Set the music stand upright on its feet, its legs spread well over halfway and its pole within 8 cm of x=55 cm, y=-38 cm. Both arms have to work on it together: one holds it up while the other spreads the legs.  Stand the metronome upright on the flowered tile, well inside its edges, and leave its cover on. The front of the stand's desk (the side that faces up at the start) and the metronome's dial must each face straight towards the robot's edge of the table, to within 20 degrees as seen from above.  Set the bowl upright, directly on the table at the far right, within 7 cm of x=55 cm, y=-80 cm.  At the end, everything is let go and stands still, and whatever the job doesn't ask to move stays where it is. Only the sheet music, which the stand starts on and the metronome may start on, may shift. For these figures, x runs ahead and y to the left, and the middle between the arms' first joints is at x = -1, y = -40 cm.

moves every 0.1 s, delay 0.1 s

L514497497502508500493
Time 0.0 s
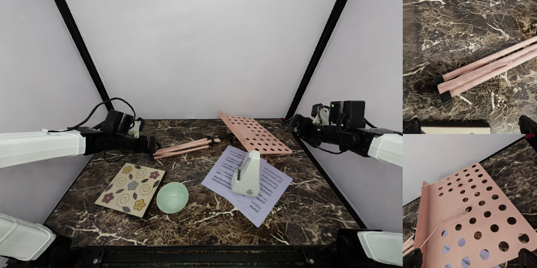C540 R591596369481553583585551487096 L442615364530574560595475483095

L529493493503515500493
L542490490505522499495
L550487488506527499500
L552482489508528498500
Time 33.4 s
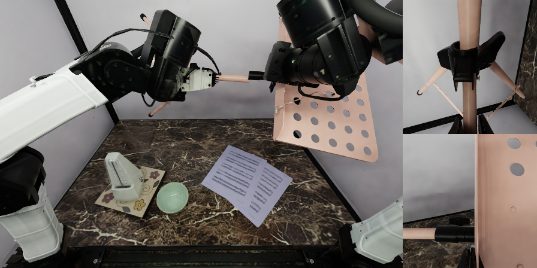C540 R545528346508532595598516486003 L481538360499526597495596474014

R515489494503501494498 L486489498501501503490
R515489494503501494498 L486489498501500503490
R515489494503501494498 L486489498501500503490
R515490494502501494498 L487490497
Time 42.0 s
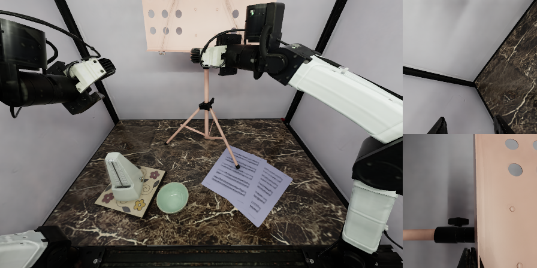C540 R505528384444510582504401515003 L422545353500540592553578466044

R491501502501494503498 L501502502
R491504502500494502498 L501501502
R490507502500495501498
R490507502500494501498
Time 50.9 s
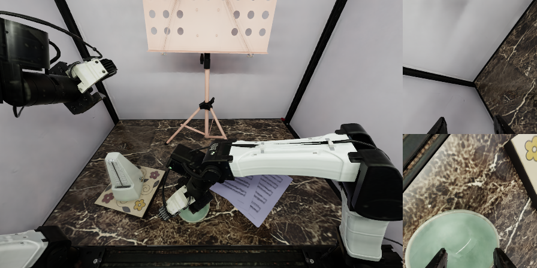C540 R484623306464593505439473575047 L423545354500541591552578465044

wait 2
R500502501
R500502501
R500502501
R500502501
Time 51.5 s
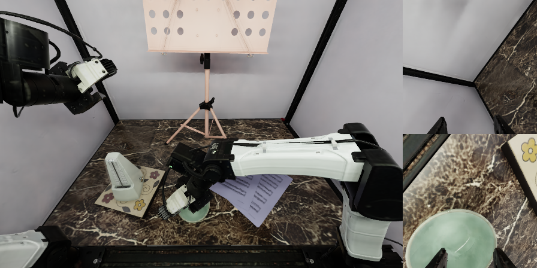C540 R484622306464593505439472574047 L423545354500541591552578465044

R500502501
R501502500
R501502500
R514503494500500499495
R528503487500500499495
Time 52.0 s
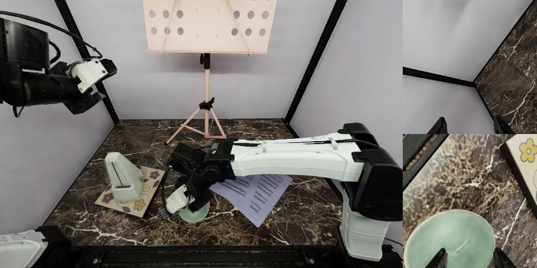C540 R484622307463593506440471574047 L423545354500541591552578465044

R534503484
R535498481
R531498480
R528503481
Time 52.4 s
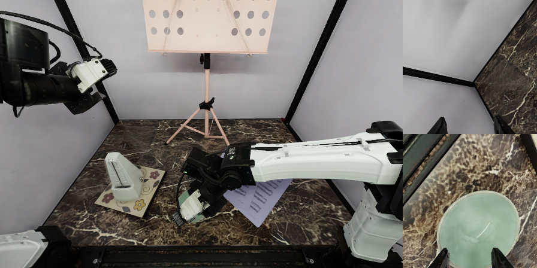C540 R495622302464593506439472574043 L423545354500541591552578465044

R516515486
R502521493
R495527496
R495524497
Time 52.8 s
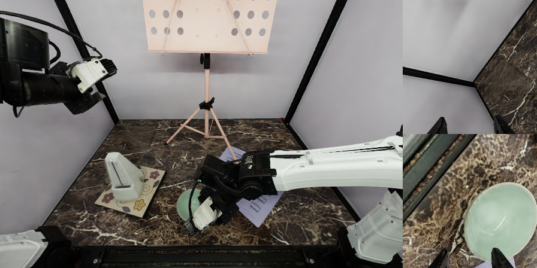C540 R501624299463593506439470573043 L423545354500541591552578465044

R494524497
R494526497498501497500
R496528497498501496500
R497529496498501496500
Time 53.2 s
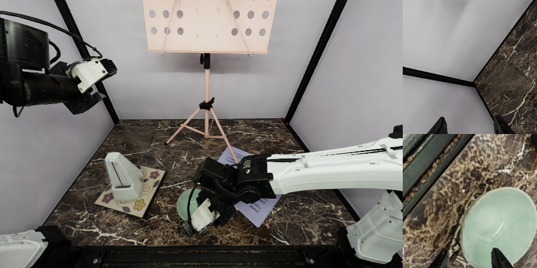C540 R499626299460591507439468573043 L423545354500541591552578465044

R498527496498501496500
R498526496498501496500
R498526496498501496500
R499525496498501496500
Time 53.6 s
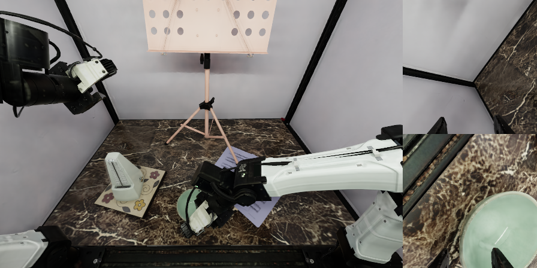C540 R497629299460591507439468573043 L423545354500541591552578465044

R501522496497501495500
R502519496497501495500
R503518496497501495500
R502517496498501496500
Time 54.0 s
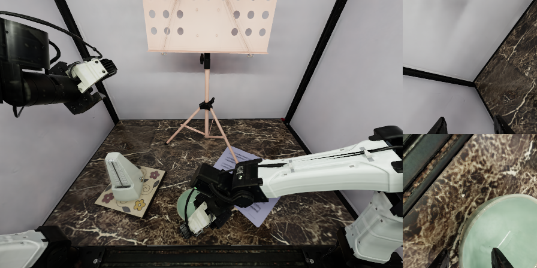C540 R497631299460592507439468573043 L423545354500541591552578465044

R502516496498501496500
R502515496498501496500
R502510496498501497500
R501504498
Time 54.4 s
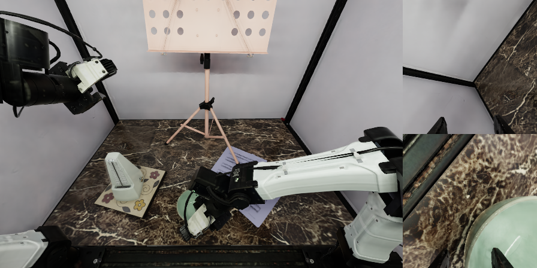C540 R497635299463593506439471574043 L423545354500541591552578465044

hold
hold
hold
R501499499500500500492
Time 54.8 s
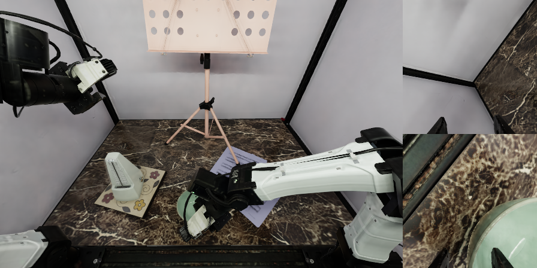C540 R497635298464593506439472574043 L423545354500541591552578465044

R501499499500500500492
R501499499500500500484
R501499499500500500484
R501499500500500500484
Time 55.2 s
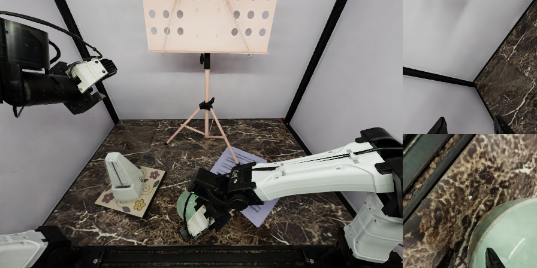C540 R497635298464593506439472574028 L423545354500541591552578465044

R501499500500500500485
R501499500500500500488
R501499500500500500490
R501500500500500500494
